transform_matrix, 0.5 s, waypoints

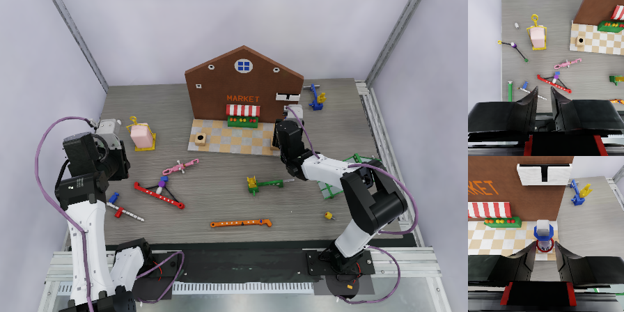R 426 -164 109, 92 -9 -38, -10 -100 0, 40. L 240 338 236, 76 -1 -65, 0 -100 1, 25. Camera -162 7 966, 50 1 -87, -1 -100 -2
right matrix: 0.381 -0.100 0.919 0.426 -0.042 -0.995 -0.090 -0.164 0.924 -0.004 -0.383 0.109; gripper: 0.040
left matrix: 0.649 -0.002 0.761 0.240 0.006 -1.000 -0.007 0.338 0.761 0.009 -0.649 0.236; gripper: 0.025

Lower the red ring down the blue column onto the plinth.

right matrix: 0.402 -0.089 0.911 0.426 -0.030 -0.996 -0.084 -0.163 0.915 0.006 -0.404 0.094; gripper: 0.000
left matrix: 0.653 -0.005 0.757 0.240 0.001 -1.000 -0.007 0.338 0.757 0.005 -0.653 0.236; gripper: 0.026
